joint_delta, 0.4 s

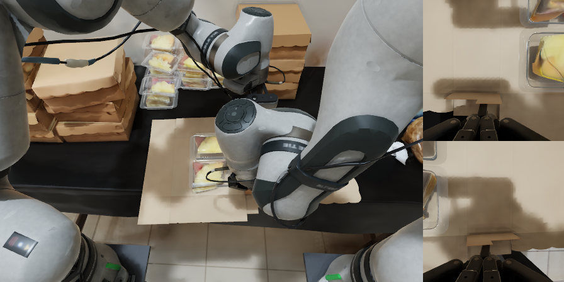R joints 27 -2 21 -165 -31 156 73, 224 -89 62, 11 -20 -97, 6 -98 21, 0. L joints -18 33 -21 -112 12 139 129, 458 -73 62, -10 -1 -99, -8 100 0, 0. Camera -101 -5 724, 59 5 -81, 5 -100 -3

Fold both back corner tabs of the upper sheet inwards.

R499497501498502501494501 L502498498500497496505500
